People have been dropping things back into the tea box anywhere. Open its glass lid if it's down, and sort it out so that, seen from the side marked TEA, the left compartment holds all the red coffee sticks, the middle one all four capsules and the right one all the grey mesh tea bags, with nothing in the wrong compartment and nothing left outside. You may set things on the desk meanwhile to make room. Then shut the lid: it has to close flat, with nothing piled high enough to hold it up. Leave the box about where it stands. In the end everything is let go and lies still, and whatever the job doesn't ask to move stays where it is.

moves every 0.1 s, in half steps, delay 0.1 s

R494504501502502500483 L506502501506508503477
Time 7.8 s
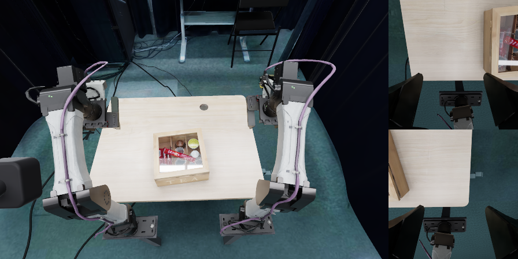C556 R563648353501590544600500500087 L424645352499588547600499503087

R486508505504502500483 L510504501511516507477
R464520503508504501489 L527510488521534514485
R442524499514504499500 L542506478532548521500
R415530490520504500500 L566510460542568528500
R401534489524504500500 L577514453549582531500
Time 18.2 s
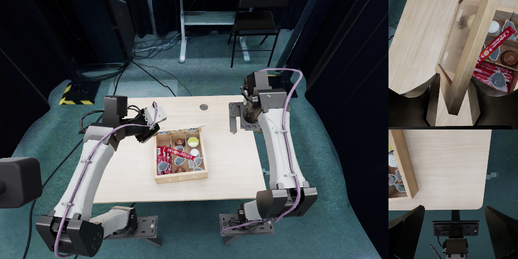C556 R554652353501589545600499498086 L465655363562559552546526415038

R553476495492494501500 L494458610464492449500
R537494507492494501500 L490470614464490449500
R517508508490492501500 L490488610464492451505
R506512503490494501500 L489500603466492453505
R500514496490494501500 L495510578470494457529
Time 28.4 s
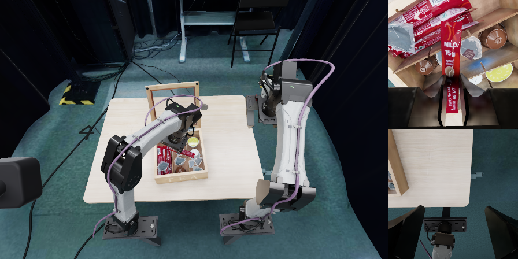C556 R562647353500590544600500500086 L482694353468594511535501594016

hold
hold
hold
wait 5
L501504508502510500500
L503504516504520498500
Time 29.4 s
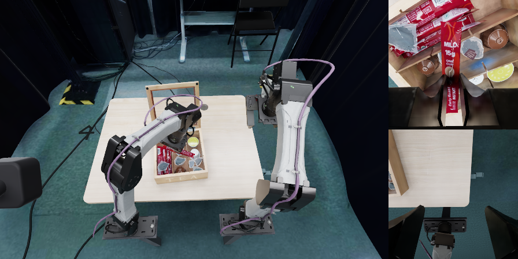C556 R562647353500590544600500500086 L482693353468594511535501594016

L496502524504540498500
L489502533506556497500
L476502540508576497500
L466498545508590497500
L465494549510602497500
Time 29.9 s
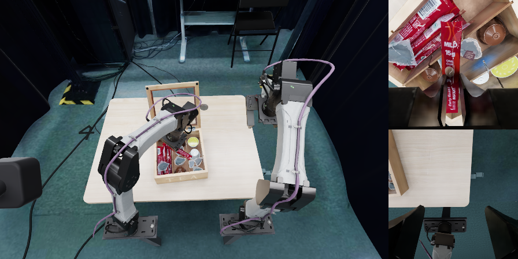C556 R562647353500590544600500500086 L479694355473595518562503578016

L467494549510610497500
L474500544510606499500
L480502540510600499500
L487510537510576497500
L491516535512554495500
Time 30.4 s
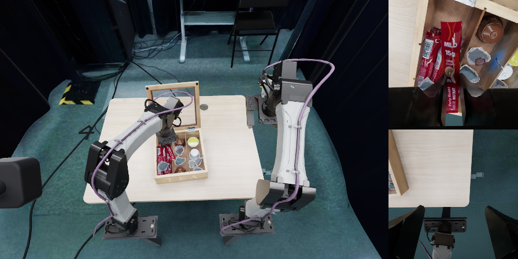C556 R562647353500590544600500500086 L471694360487595528594503533016

L497530530512532495500
L504538524513518493500
L505538516509510495500
L503536510507506495500
L503524512507504495500
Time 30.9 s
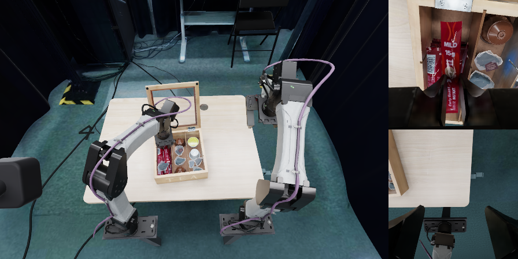C556 R562647353500590544600500500086 L469700360490595528598504521016

L505518512507502495500
L505512516509502495500
L507510517509502495500
L505510514509502495500
L505510514509502495500
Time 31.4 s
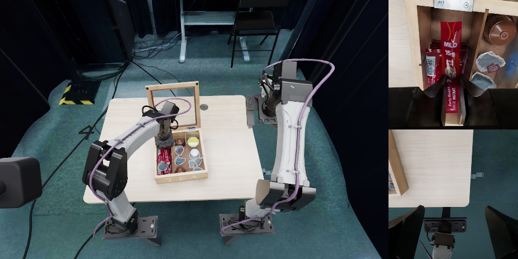C556 R562647353500590544600500500086 L469701360490595528598504520016

L505508514507500495500
L505500514507500495500
L505496512506500497500
L503498506
hold
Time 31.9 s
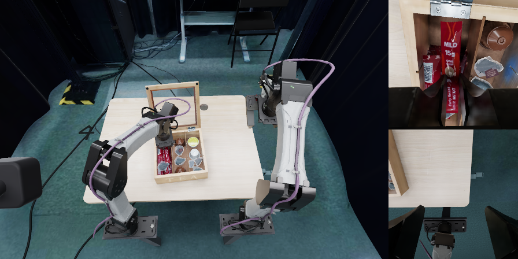C556 R562647353500590544600500500086 L469703362492595531598501520016

hold
hold
L500496498
L500498498
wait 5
L500500498500500500514
L500500498500500500506
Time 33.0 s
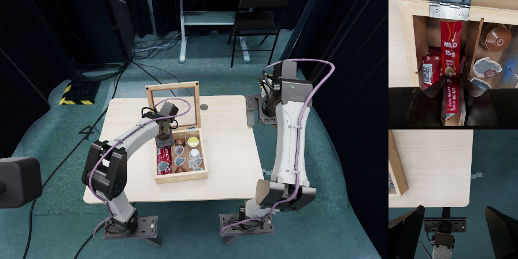C556 R562647353500590544600500500086 L469702362492595532598501520019

hold
hold
hold
hold
hold
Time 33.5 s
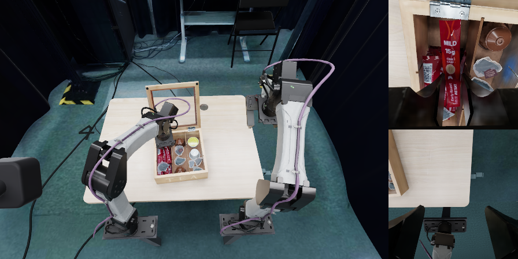C556 R562647353500590544600500500086 L469702362492595532598501520022

L495492491496500502500
L491482483492500503500
L498462480492506503526
L506440480492510503526
L518438496500536500517
L532448507505562494500
L535468493502588498500
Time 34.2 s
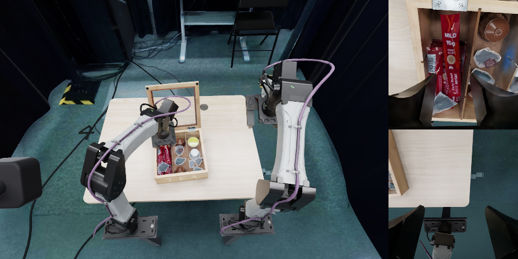C556 R562647353500590544600500500086 L470696360495595531600502509048

L539478489500604500500
L542484482498614500500
L544488478498618500500
L539490469496618500500
L538492461492620499500
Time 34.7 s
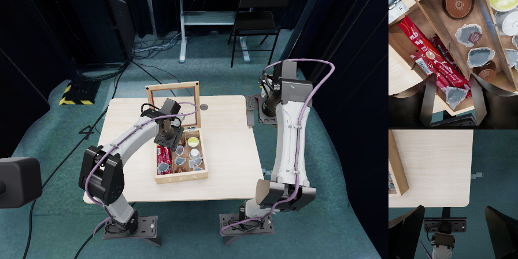C556 R562647353500590544600500500086 L476695356513596525586502448048

L534492459492620499500
L534492459492620499500
L535492467494616499500
L536494475496612498500
L537502489498592496500
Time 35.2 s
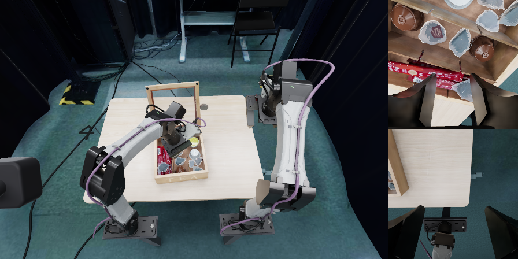C556 R562647353500590544600500500086 L481694350525596509533500406048

L536514499500572496500
L528530499496546498500
L520538496494526499500
L516532497494514499500
L512530495492508501500
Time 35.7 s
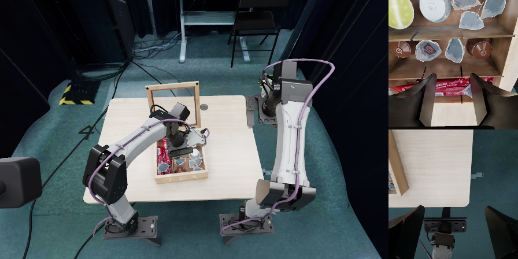C556 R562647353500590544600500500086 L484695350528596503506502400048

L512526497492506499500
L512524497492506499500
L510522497492506499500
L510522497492504501500
L508520497494504501500
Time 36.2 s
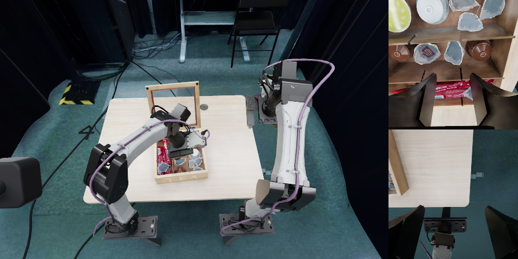C556 R562647353500590544600500500086 L485697350527596501504500400048

L506510499
L504500500
hold
hold
hold
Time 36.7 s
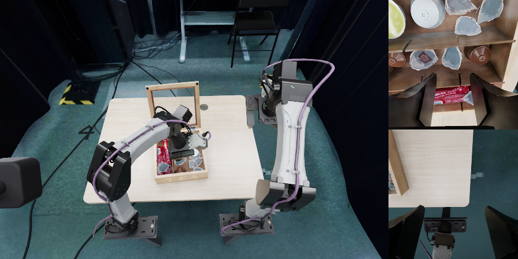C556 R562647353500590544600500500086 L486699349527596499503498400048

L504508504502498498494
L505520509504498498494
L505536509
L502548504
L502550502
L502548502
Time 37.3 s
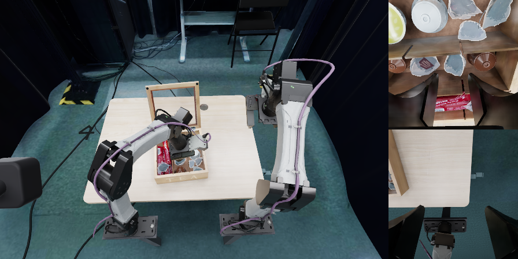C556 R562647353500590544600500500086 L486704350528596500503499400042

L502546504
L502546504
L498546500500498502500
L496542498498498504500
L496530498
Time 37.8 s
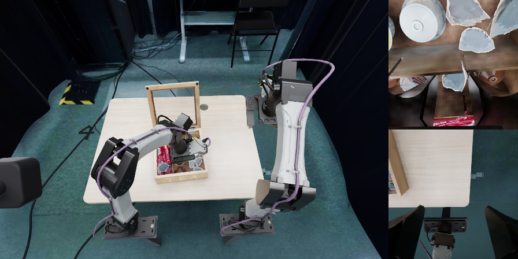C556 R562647353500590544600500500086 L486712350528596500503499400042

L496518498
L496510498
L496506498
L494506495
L494506495
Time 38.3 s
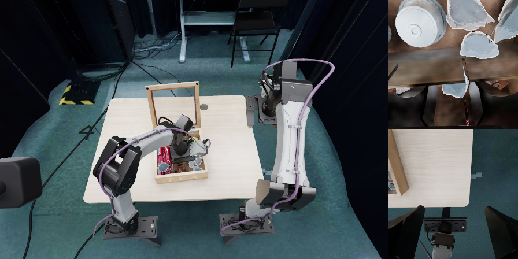C556 R562647353500590544600500500086 L486714350528596500502499400042

L494506495
L494504497
L496504500
L496502500
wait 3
L498500500500498500495
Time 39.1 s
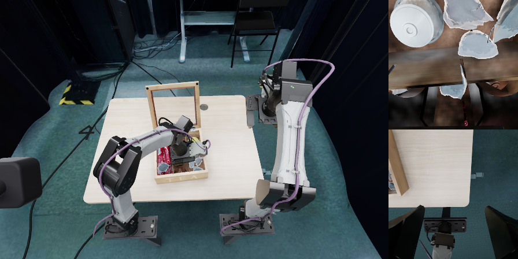C556 R562647353500590544600500500086 L486714349527596499503499400042

L500500500500500500495
L500500500500500500495
L500500502500500500495
L500500502500500500495
L500500500500500500495
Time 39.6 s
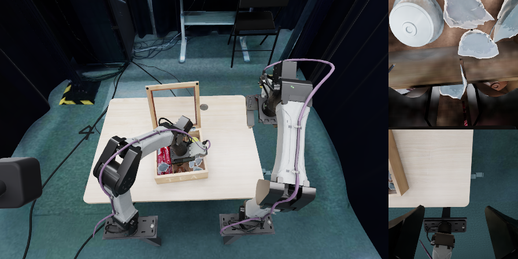C556 R562647353500590544600500500086 L486715349527596499503498400034

L500498502500500500495
L500498502500500500495
L500498502500500500495
L495490491496500502508
L489480483493500505500
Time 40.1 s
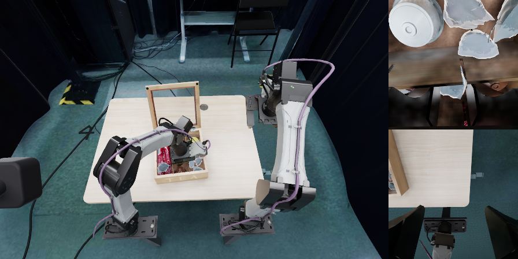C556 R562647353500590544600500500086 L486715349527596499503498400033

L484450476489500507500
L481420470487500509500
L486394479491500505500
L491378487
L500388502506500497500
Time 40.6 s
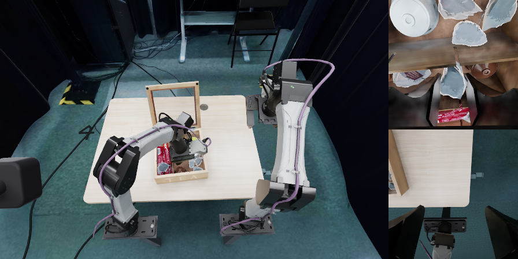C556 R562647353500590544600500500086 L485706348524597495503494400033

L507406513511500493500
L502436504509500495500
L498454498504500496500
L495464493
L497464494
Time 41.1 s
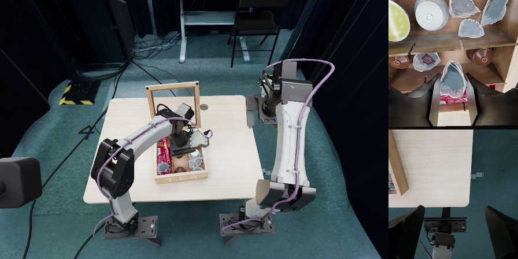C556 R562647353500590544600500500086 L486698351525597498503497400033

L496464496
L496464496
L498466498504500496500
L500474500
L500490500
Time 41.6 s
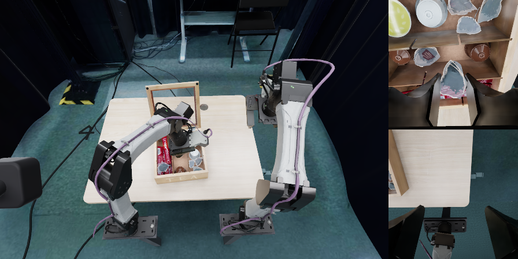C556 R562647353500590544600500500086 L486694350527596500503499400033

hold
L500506498
L500504500
L500504500
L502504500
L502504498
L502504500
L500504500
L500504500
L500504500
L510502497500498500500
L519502494500496500500
L542498484500492500500
L562492475500490502500
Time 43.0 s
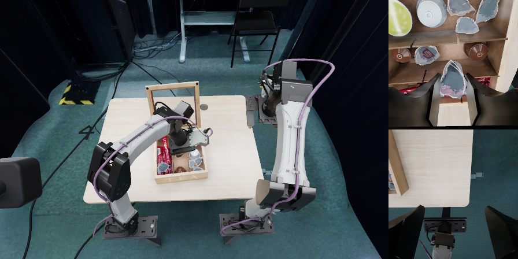C556 R562647353500590544600500500086 L488693349527596499503498400033

L586488478502488498500
L600484485506486497500
L585506494504486498500
L568524502506488499500
L541552514506490499500
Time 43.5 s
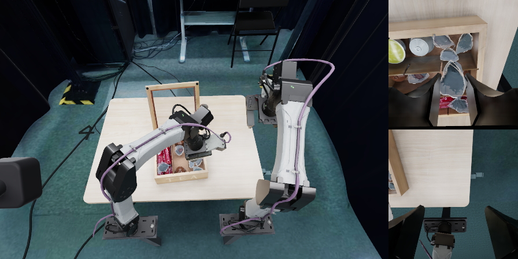C556 R562647353500590544600500500086 L504691341528596499504498400033

L526570520508492497500
L512580519506494499500
L507582513504494502500
L507568513504496502500
L505558512
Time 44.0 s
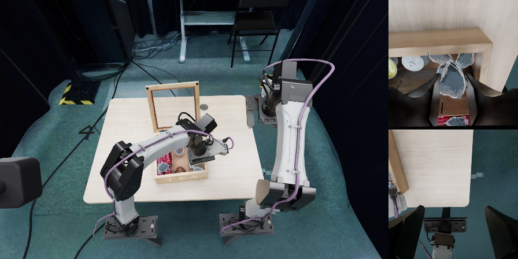C556 R562647353500590544600500500086 L506701342528596501507499400033

L501544508502496502514
L498534504500496504512
L500526504500496504508
L498524504
L498524504
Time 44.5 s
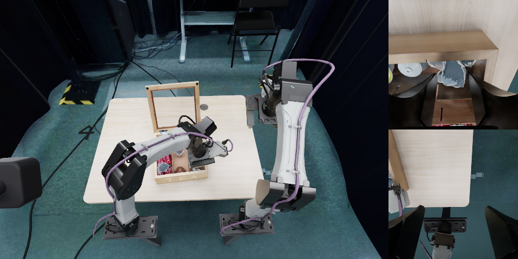C556 R562647353500590544600500500086 L505704342528596501507499400046

L498524504
L500524504
L498524504
L498522504
L500514504
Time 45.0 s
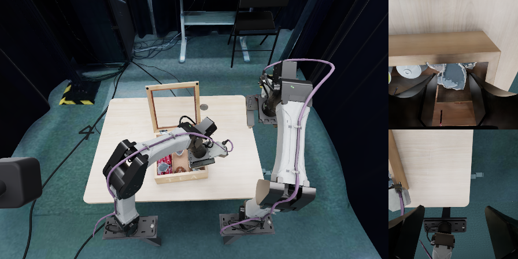C556 R562647353500590544600500500086 L505706342527596500508498400046

L502506504
L502500504
hold
hold
hold
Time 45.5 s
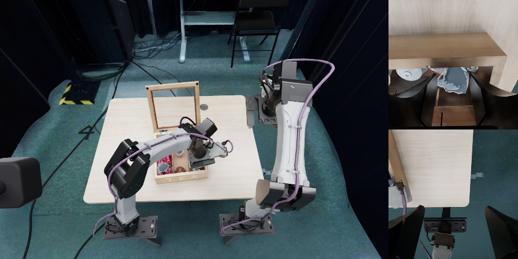C556 R562647353500590544600500500086 L505707343526596501509499400046

L493492491498502504500
L485484485493502507500
L482456480491502509500
L480430478491502509500
L492416503496502502507
L498416524501502494507
L499436560503500486505
L498456592506500480500
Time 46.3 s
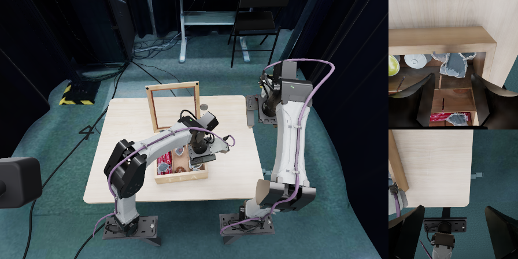C556 R562647353500590544600500500086 L505696346527596502510499401052

L496488592504500482500
L499512574501502486500
L507520539499508490500
L514516523501508490500
L517500514503508488500
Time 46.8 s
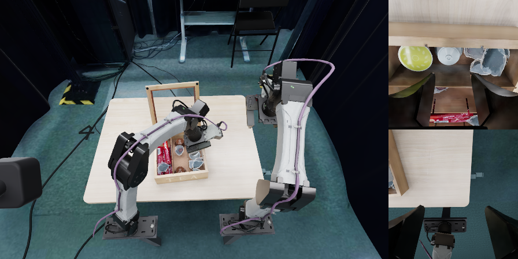C556 R562647353500590544600500500086 L502700358529596503515498401052

L513494511503508490500
L510494505501508492500
L508494503499508492500
L506494503499506492500
L506494503499506492500
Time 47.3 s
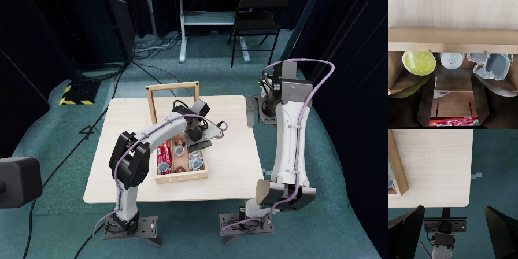C556 R562647353500590544600500500086 L503700359531595503514499401052

L506496503501504494500
L504496502
L504496500
hold
hold
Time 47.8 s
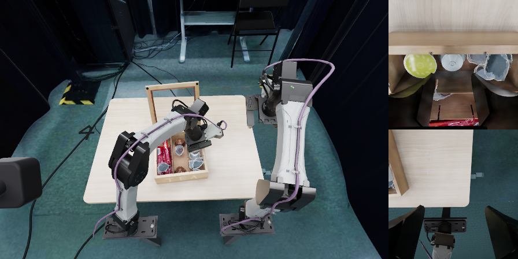C556 R562647353500590544600500500086 L504700359534594503512499401052

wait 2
L500506502500500500493
L502516504502500498493
L502530502502498498495
L500540500
L500540500
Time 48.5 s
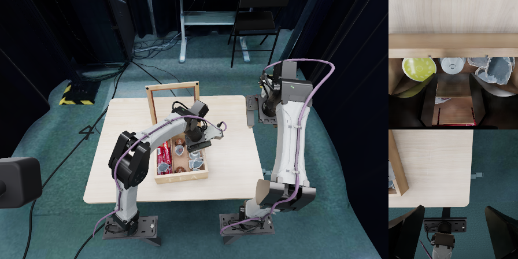C556 R562647353500590544600500500086 L504704359534594503511499401046

L502536504
L503534506
L503532508
L501534506500498502500
L498540502
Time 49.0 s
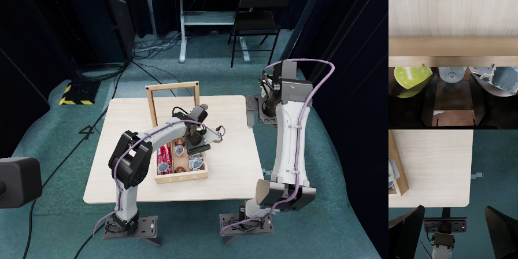C556 R562647353500590544600500500086 L504709359535593504511500401046

L496536500
L494528497
L498516502
L498512502
L496514500
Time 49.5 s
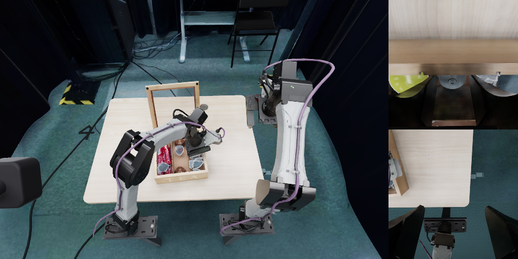C556 R562647353500590544600500500086 L504711359535594504511500401046

L496512500
L496512500
L496510500
L496506500
hold
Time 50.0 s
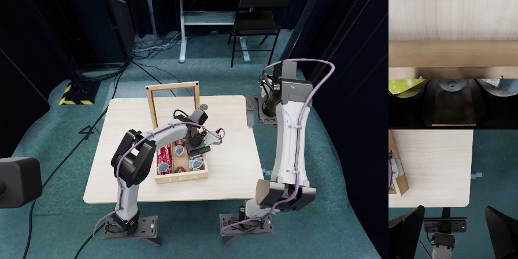C556 R562647353500590544600500500086 L504713359534594503511499401046

hold
hold
L498500500500500502495
L498500500500500502495
L498500500500500500494
L498500500500500500494
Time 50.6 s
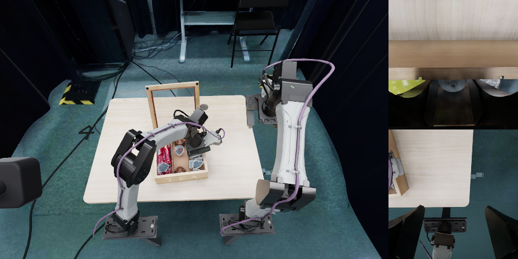C556 R562647353500590544600500500086 L504713359534594503512499401041

L498500500498500500494
L500500500500500500494
L500498500500500500494
L500498500500500500495
L500500500500500500495
